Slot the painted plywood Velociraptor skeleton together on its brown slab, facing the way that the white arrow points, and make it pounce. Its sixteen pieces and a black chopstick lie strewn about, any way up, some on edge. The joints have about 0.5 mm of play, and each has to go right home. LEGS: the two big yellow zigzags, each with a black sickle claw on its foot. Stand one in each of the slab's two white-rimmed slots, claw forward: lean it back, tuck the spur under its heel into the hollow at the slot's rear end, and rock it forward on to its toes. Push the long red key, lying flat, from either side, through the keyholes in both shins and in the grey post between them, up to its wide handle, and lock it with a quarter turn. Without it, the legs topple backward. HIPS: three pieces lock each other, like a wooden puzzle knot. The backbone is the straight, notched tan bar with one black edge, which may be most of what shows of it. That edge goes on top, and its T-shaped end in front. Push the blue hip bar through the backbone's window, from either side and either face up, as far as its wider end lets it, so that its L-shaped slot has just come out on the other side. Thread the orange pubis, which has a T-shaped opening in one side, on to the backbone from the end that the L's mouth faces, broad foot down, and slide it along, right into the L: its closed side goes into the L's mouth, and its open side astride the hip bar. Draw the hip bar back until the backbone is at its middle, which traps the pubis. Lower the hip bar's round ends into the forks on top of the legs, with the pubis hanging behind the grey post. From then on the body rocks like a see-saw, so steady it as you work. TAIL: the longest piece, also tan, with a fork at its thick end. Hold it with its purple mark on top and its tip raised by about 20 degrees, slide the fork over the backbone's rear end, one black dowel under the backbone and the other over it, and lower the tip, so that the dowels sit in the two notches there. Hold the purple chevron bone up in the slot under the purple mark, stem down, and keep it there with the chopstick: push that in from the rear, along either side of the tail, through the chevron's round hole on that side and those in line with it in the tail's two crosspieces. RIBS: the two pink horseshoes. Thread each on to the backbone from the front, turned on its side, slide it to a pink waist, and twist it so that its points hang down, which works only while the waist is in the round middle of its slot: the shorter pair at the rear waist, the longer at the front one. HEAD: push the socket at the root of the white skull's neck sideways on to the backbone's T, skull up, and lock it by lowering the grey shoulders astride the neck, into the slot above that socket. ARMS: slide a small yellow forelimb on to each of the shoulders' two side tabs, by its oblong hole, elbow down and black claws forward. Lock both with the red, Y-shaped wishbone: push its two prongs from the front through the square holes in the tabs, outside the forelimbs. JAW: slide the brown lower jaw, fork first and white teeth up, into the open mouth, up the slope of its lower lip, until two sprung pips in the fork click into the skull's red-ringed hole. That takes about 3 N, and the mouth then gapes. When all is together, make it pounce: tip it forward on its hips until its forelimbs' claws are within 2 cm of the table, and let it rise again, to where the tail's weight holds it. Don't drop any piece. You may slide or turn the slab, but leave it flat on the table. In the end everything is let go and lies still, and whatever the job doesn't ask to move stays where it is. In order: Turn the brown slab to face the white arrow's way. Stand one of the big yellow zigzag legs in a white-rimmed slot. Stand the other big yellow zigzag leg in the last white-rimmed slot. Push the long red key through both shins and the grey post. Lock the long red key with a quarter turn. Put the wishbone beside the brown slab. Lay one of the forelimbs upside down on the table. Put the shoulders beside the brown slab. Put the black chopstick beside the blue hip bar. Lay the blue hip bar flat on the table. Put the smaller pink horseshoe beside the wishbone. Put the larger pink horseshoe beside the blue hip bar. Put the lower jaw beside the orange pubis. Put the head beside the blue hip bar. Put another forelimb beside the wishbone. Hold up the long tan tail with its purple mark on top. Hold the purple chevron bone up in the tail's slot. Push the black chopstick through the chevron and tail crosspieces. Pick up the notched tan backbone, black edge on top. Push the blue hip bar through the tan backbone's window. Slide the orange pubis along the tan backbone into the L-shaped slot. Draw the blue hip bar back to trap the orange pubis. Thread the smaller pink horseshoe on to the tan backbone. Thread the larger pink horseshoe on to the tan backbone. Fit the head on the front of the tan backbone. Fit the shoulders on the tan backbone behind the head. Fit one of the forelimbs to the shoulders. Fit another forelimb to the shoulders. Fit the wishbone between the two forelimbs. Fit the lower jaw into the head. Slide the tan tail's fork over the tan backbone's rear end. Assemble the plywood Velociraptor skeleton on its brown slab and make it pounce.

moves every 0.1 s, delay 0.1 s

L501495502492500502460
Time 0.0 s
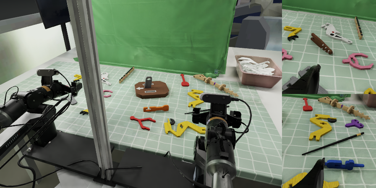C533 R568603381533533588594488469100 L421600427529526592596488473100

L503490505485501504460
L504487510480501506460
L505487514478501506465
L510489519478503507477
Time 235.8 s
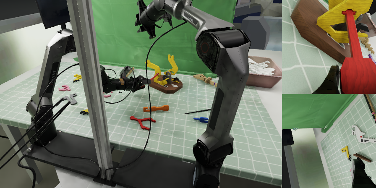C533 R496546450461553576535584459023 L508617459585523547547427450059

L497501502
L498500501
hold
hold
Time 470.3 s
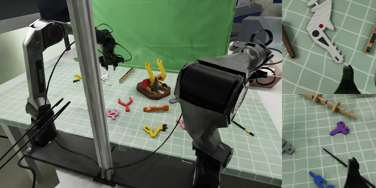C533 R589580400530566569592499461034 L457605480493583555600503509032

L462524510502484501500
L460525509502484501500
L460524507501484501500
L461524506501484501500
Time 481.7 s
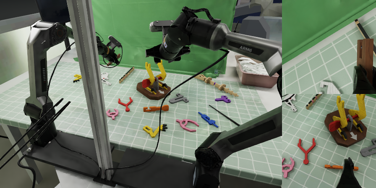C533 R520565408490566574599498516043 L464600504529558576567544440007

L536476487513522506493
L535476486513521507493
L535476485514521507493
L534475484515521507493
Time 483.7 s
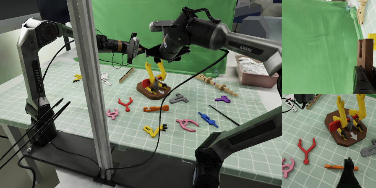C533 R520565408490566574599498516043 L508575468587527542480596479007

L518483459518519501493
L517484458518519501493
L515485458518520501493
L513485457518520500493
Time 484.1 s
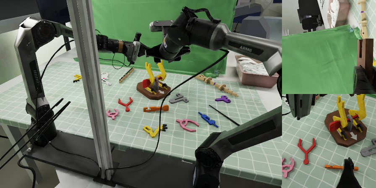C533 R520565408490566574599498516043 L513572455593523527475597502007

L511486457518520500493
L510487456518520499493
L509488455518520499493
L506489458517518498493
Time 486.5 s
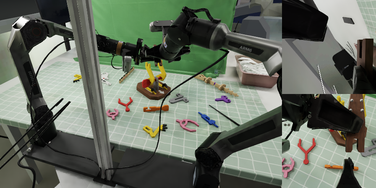C533 R520565408490566574599498516043 L517567422597521485491584554007

L501496501
L501497501
L501498501
hold
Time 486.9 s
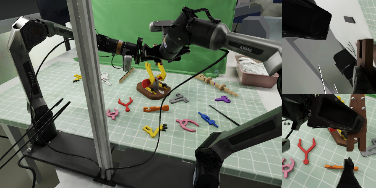C533 R520565408490566574599498516043 L517566422597520485491584554007

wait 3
R499503504
R499506508
R497509511500499501500
R497511513
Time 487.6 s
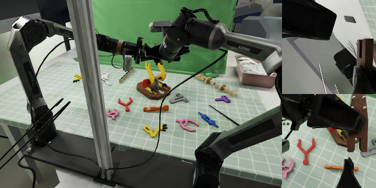C533 R519565409490566574599498515043 L517566422597520485492584554007

R496512511
R497512510
R498509506
R498509506
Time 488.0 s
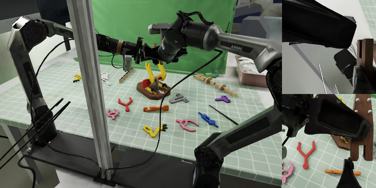C533 R519568413489566574599499515043 L517566422597520485492584554007

R498509505
R498509505
R499509506
R499509506
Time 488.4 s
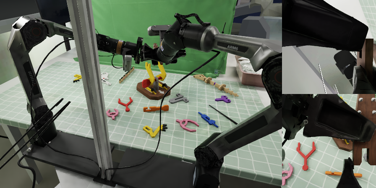C533 R518570415489566574599499516043 L517566422597520485492584554007

R499509506
R499507504
R499505502
R499504501
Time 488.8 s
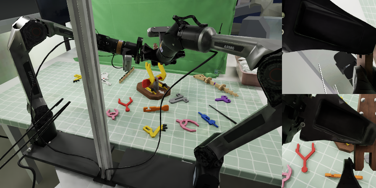C533 R518571416489566574599499516043 L517566422597520485492584554007

R500504500
R500504500
R500503500
R500503500
hold
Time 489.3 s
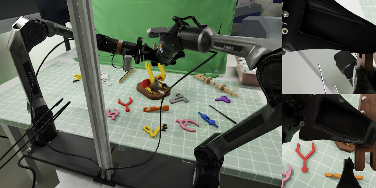C533 R518572417489566574599499516043 L517566422597520485492584554007

hold
hold
hold
hold
R500500500501500501460
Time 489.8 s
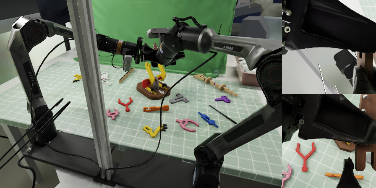C533 R518572417489566574599499516043 L517566422597520485492584554007

R500500500501500501460
R500499500501500501472
R499498499501500501474
R499498499500500501474
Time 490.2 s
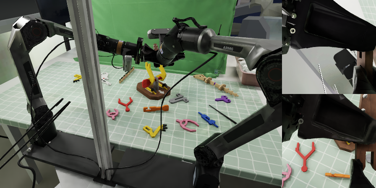C533 R518573417489566574599499516027 L517566422597520485491584554007

R499498499500500500474
R500498499
R500498499
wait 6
L499500500501500499514
L499500500501500500513
L499500500501500500510
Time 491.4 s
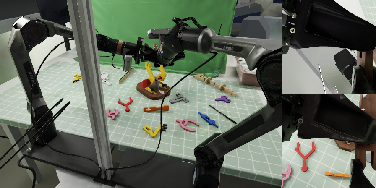C533 R518573416489567574599499516027 L517566422597519485492584554014

hold
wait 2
L492500502
L486499503
L483499503
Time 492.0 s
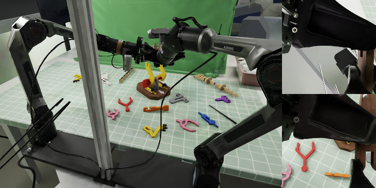C533 R518572416489566574599499516027 L516565422597519485492584554019

L487501502
L489501502
L490502501
L489502501
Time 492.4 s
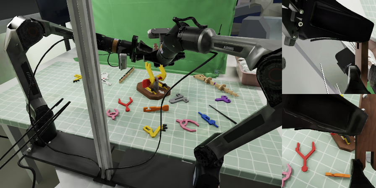C533 R518572416489566574599499516027 L512564423597519485493583555019

L489502501
L490502501
L490501501
L492502501
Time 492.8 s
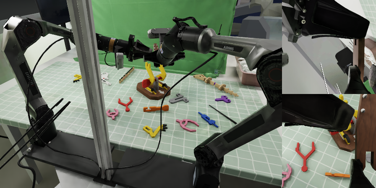C533 R518572416489566574599499516027 L509564423597518485493583555019

L495503501
L497503500
L498504500
L498504500
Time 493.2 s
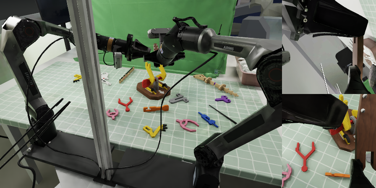C533 R518572416489566574599499516027 L508563424597518485493583555019

L498503500
L499503500
hold
hold
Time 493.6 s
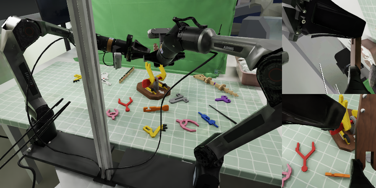C533 R518572416489566574599499516027 L508564424597519484492584554019

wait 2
R498512502496505504490 L490495506499498499500
R497524503491511507490 L481491511500496499500
R495534503487515509490 L481484522498490496500
R495540502484517508490 L486480531497485493500
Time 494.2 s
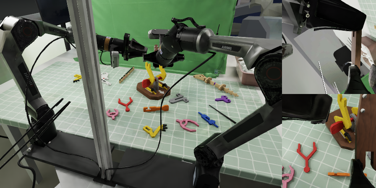C533 R518575417490569572599505510027 L504562426598518488491584554019

R497531500488512506490 L493484526497487494500
R498531499488513506490 L493484531496484493500
R497533498487514506490 L490482536495482493500
R498529498489512504490 L491485531496484494500
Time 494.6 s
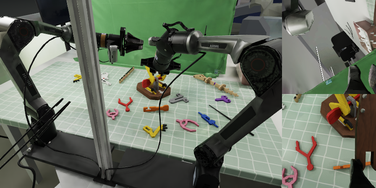C533 R517584417494576565599513494027 L501557434599512501489586549019

R499530497488514504490 L488484534496483493500
R499532497488515504490 L485484536495482493500
R499528496490513504490 L487487531496485494500
R499530495489514504490 L484487532496483494500
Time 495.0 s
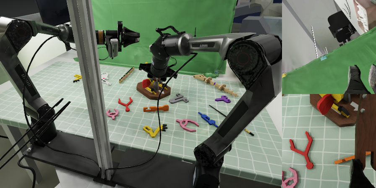C533 R516592417499582557596516478027 L497552444598505517488589543019

R500532494488516504490 L481486534495482493500
R500529494489514502490 L483488530496484494500
R501530493489515502490 L479488531495484494500
R502531492489517502490 L475488533495482493500
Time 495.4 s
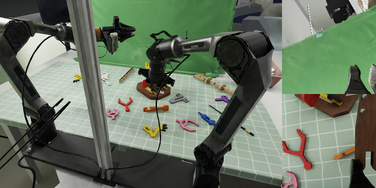C533 R516600415503587549591518462027 L492549453594500533487592536019

R501527493491514502490 L478491528495485494500
R502528492490516502490 L475491528494484494500
R502530490490517501490 L472492530494482494500
R503527491491515500490 L476493525495485494500
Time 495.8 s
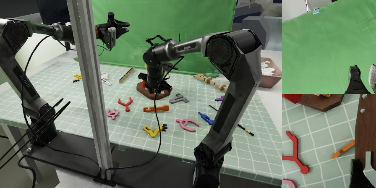C533 R515607414507591541583517447027 L485546462587497548488595529019

R504528490490517500490 L472494526494484494500
R504529488490518500490 L468495526493483493500
R503525489491515500490 L472496522494485495500
R504526488491517499490 L469497522493485494500
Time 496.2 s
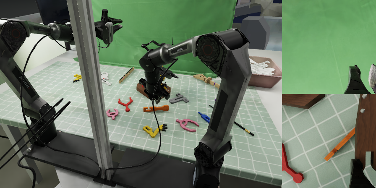C533 R516614412513594532572513432027 L476544470578495563490597521019

R505528486490518498490 L466498522492484493500
R505525488492516498490 L471499518493486494500
R506526486491517498490 L468501518492485493500
R506527485491519497490 L464502519491484493500
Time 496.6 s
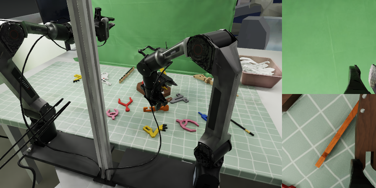C533 R516621409517596523560509420027 L467543476566495575494599512019

R506523486492516497490 L470502515493487494500
R505525489494511498490 L467503514491486493500
R504528491496506498490 L463505513490485492500
R504524493496503499490 L470505510492487494500
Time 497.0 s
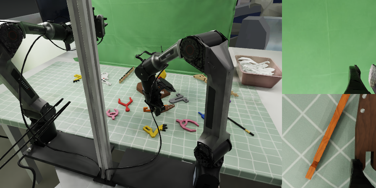C533 R517627407522596516548504412027 L457543481554497584500600503019

R504518493497502499490 L468508509490487493500
R504511494497501498490 L464510508489486492500
R506509494497501498490 L458513507486484489500
R506508494497501498490 L458516504485484487500
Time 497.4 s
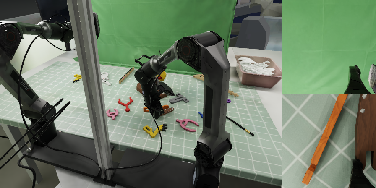C533 R516630407521597515547504412027 L445546484540503591509599493019

R506508494497501498490 L460518501484485486500
R505506495497501498490 L462520499484486486500
R504504497 L464520496484486485500
R502502498 L466520494484486484500
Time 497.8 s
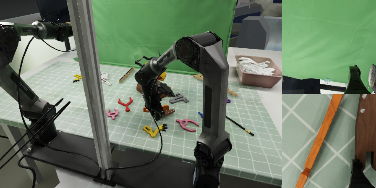C533 R517632406522597513547501412027 L432551485525514596525595480019

R502501498 L467520492485486484500
R501500498 L467520491486485484500
L468520489487485484500
L468519488487484484500
